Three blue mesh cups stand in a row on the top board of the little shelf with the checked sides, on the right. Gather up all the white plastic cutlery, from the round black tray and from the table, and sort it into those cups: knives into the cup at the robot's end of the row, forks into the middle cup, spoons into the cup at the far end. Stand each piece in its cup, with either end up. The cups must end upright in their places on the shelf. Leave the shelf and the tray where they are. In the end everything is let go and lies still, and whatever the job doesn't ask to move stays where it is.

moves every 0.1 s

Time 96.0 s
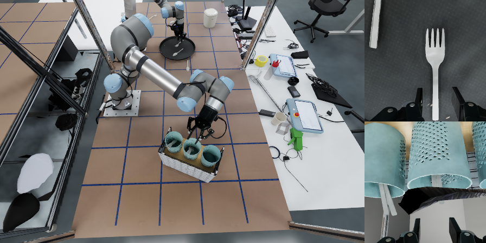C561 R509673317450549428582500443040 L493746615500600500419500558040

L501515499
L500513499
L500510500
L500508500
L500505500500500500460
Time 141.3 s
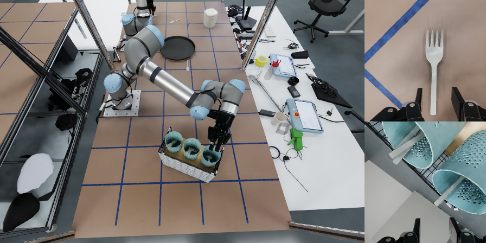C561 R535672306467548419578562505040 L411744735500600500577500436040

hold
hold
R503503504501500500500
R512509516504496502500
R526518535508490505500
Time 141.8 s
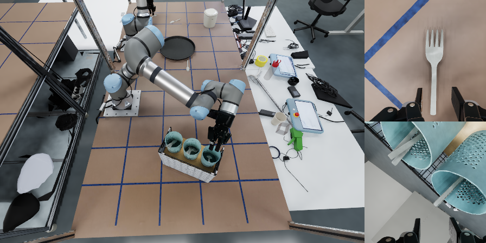C561 R535672307467549419579561505040 L411744735500600500577500436040

R542529559512482508500
R558540586517474512500
R569552615521467516500
R557542597517472513500
R560549619520466516500
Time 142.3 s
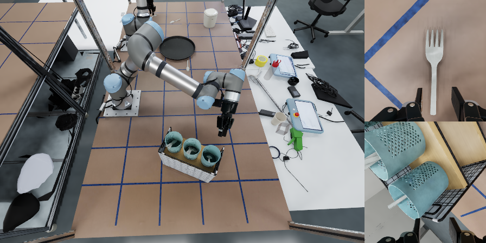C561 R551684331481559422566567534040 L411744735500600500577500436040

R543537590515475512500
R548546619518467515500
R535535593514474512500
R540546629517465516500
R529536602513472513500
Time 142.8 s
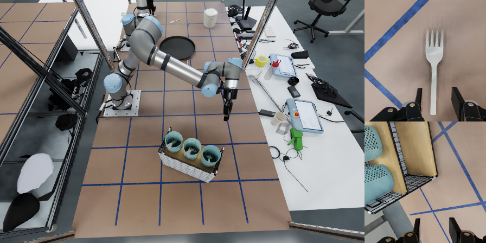C561 R563696363495570429542566562040 L411744735500600500577500436040

R531546640517462517500
R522536610513470513500
R519546649516460517500
R512535617512469513500
R506544655516458518500
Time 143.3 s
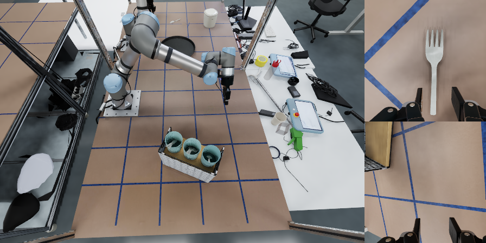C561 R570708401506580440506559580040 L411744735500600500577500436040

R502534621512467514500
R492542657515457518500
R490532622511466514500
R477540656514457517500
R479531620511466513500
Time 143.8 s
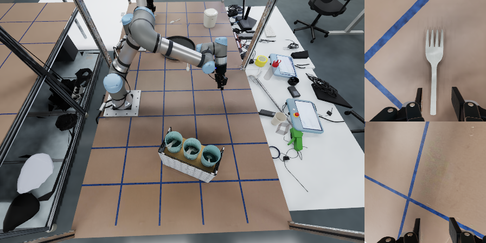C561 R568720442513589456465546582040 L411744735500600500577500436040

R464537651513457516500
R469528616510467512500
R452532643512458515500
R460524610509467511500
R442528633512459514500
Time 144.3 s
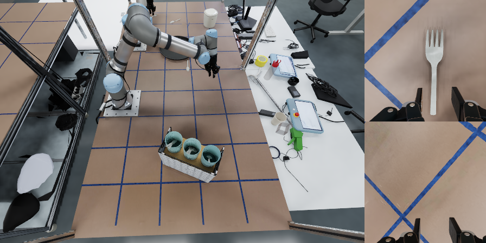C561 R556729481514595472431529566040 L411744735500600500577500436040

R454521601509469510500
R437524620511462512500
R450518590508471509500
R434520605509465511500
R423521611510462512500
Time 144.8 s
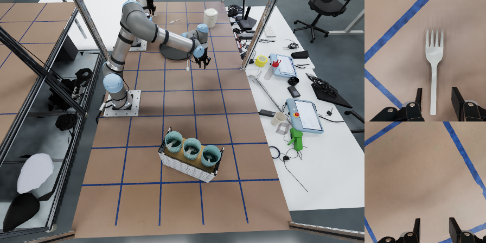C561 R540735512510598486410515540040 L411744735500600500577500436040

R435516589508469509500
R429516589509468510500
R431515580508470509500
R435512572508473508500
R447509557506478506500
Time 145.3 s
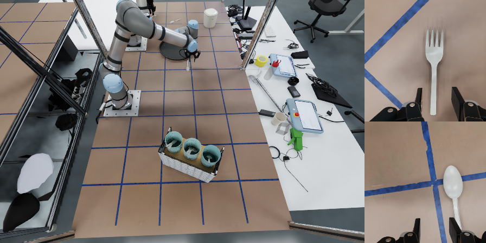C561 R519740538503600497401503510040 L411744735500600500577500436040

R463506538504485504500
R477503523503491502500
R487502512501495501500
R493501506501497501500
R496500504
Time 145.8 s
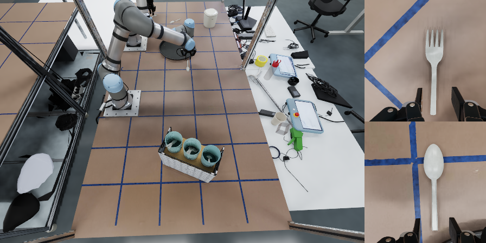C561 R511741545500600500400500500040 L411744735500600500577500436040

R498500502
R499500502
hold
hold
hold
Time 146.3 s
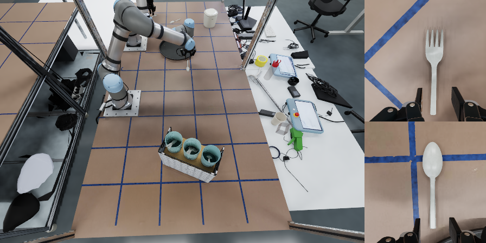C561 R511741546500600500400500499040 L411744735500600500577500436040

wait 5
R500507500
R500512502
R500517503
R499519504
R499520504
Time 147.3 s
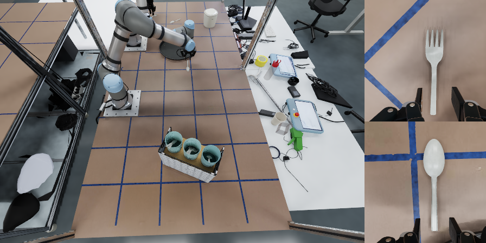C561 R511745546500600500400500499040 L411744735500600500577500436040

R499519504
R499517504
R499515503
R499513502
R499511501
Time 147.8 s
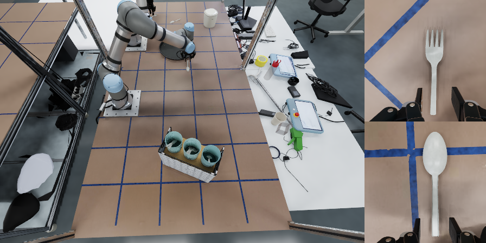C561 R511750547500600500400500499040 L411744735500600500577500436040

R499508500
R499505500500500500460
R499503500500500500460
R499502500500500500460
hold
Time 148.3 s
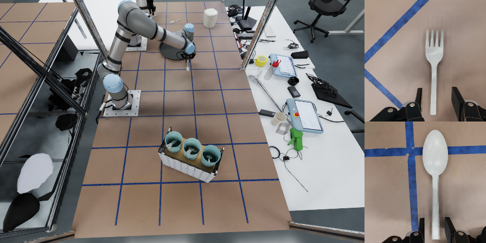C561 R511751547500600500400500499021 L411744735500600500577500436040

R499501500500500500471
R500500500500500500486
R500494500500500500492
R500488500500500500492
R500482500500500500492
R500476500
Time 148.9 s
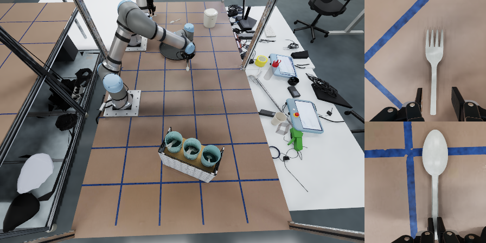C561 R511750547499600500400499499008 L411744735500600500577500436040

R501476501
R501481501
R501487501
R502491501
R502494501
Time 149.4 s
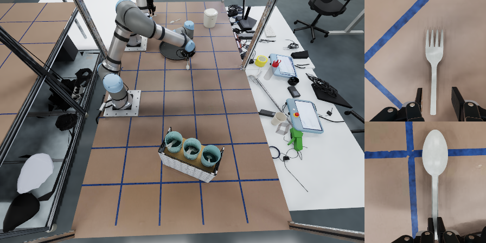C561 R511746547499600500400499499008 L411744735500600500577500436040

R502495501
R502495501
R501496500
R501497500
hold
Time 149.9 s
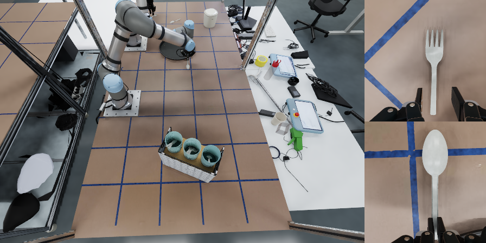C561 R511745547500600500400500499008 L411744735500600500577500436040

hold
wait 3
R503500497500501499492
R514498489499505498492
R530493475498511496492
R550488456497519493492
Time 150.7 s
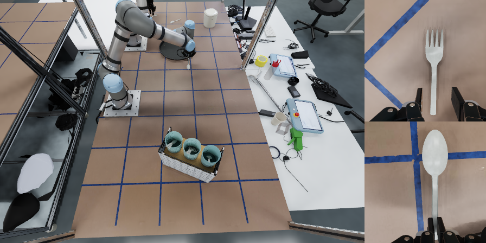C561 R514744545501600499400501503008 L411744735500600500577500436040

R570480436496528489492
R588473413495537486492
R573477427496531488492
R582471409495537486492
R589464388494543483492
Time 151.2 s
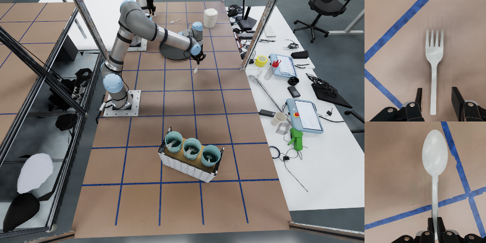C561 R537738524512599493407514534008 L411744735500600500577500436040

R572470406495536486492
R581462380495543482492
R558471408496533486492
R567461379495541482492
R549469406496532486492
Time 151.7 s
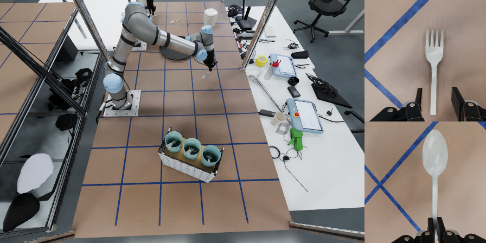C561 R559728492523595480431530566008 L411744735500600500577500436040

R557457371495542482492
R542466399496533486492
R547454362495543480492
R534463392496534484492
R535450355495544478492
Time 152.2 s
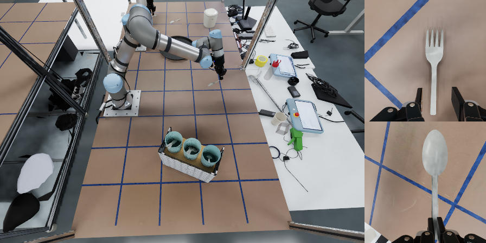C561 R574716457528590466468542585008 L411744735500600500577500436040

R524461387496534483492
R521447351494545477492
R513459384495535482492
R507445350493545477492
R502457384495534482492
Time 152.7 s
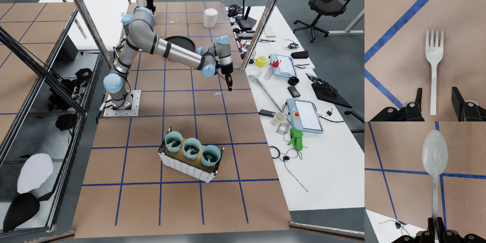C561 R580703418529581449513549586008 L411744735500600500577500436040

R492443352493543476492
R491456386494533481492
R479443357492542475492
R481455390493532481492
R467443364491540475492
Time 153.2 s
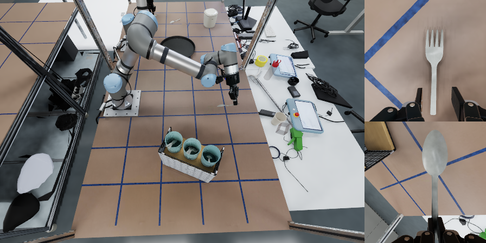C561 R578688380523572434555546569008 L411744735500600500577500436040

R472456396493531481492
R457445374490538476492
R464457404492529482492
R449447386489536477492
R459459414491527483492
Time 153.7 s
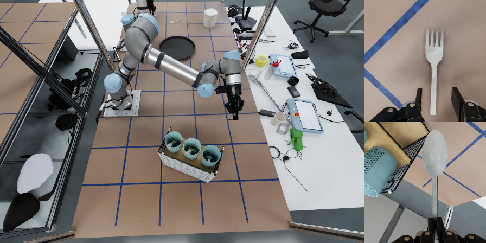C561 R567673346512562422584536541008 L411744735500600500577500436040

R445450399489532479492
R433445392487535476492
R444455413489529480492
R436452411488530479492
R434453418487529480492
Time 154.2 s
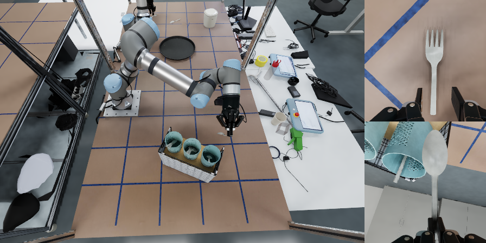C561 R551659317497551414598519508008 L411744735500600500577500436040

R434455423487528481492
R439460433488525483492
R452469450491519487492
R468479468494512491492
R481487482496507495492
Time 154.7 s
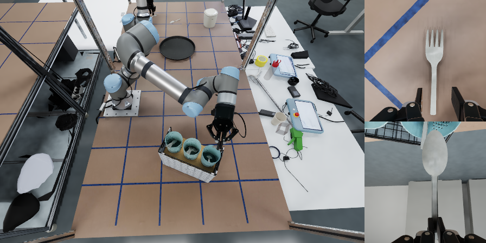C561 R535649299485543411599503484008 L411744735500600500577500436040

R490493491498504497492
R495496495
R498498498
hold
hold
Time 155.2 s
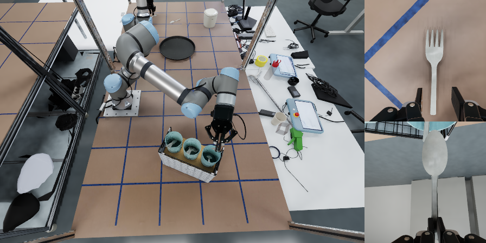C561 R533647297483543411598500482008 L411744735500600500577500436040

hold
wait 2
R501505500499499501492
R503516501498499501492
R505532502496499501492
R506551506494499502492
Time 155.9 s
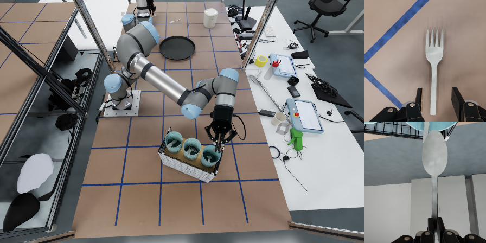C561 R533650297483541410598500482008 L411744735500600500577500436040

R506565510492499502492
R503573514491500503492
R499575517491500503492
R496568518491500502492
R495555516493500502492
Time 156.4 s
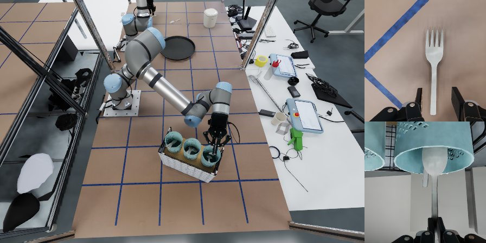C561 R534669300483532407598500482008 L411744735500600500577500436040

R496538512495500501492
R497524508
R499514505
R500508503
R501505502
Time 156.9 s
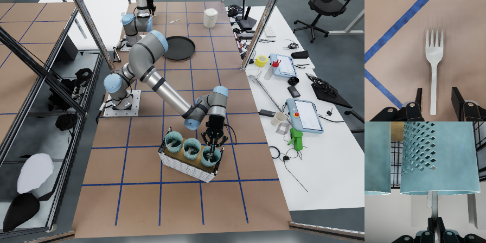C561 R533676303482529406598500482008 L411744735500600500577500436040

R501504502
R501504502
R500503501
hold
hold
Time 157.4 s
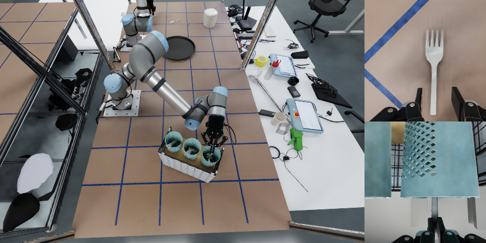C561 R533677303482529406598500482008 L411744735500600500577500436040

hold
hold
hold
R500499500501500500532
R500499500501500500532
R501493502505500499532
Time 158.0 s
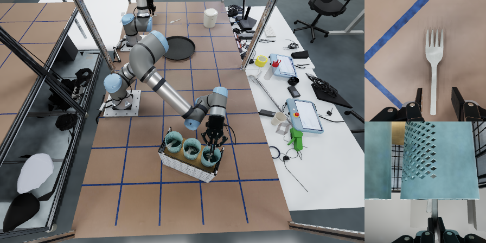C561 R533677303482530406598501482012 L411744735500600500577500436040

R501487504509500498532
R501484506511500497524
R501481507514500497509
R501479508515500496500
R501479508515501497500
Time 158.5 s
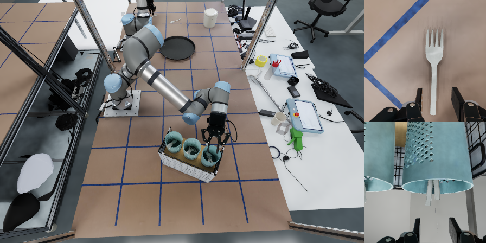C561 R534673305484541410598501482040 L411744735500600500577500436040

R500483506511501497500
R499488504508501498500
R499492502504500499500
R499495501
R500496500
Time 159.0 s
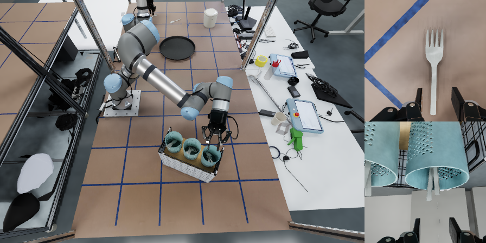C561 R534670306484549414598501482040 L411744735500600500577500436040

R500497500
R500498500
hold
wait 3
L499506501500501500500
L499511501
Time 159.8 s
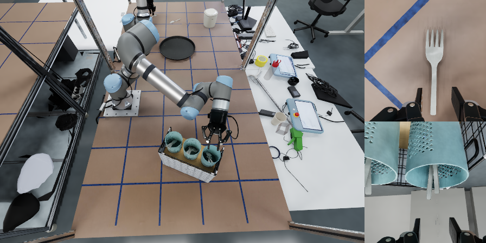C561 R534670306484548414598501482040 L411744735500600500576500436040

L499516501
L498519500499502500500
L498519500
L498516500
L499515500
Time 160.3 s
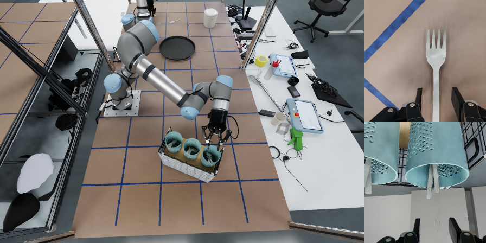C561 R534669306484548414598501482040 L411749735500600500575500434040

L499513500
L499511500
L499508500
L499506500500500500460
L500504499500500500460
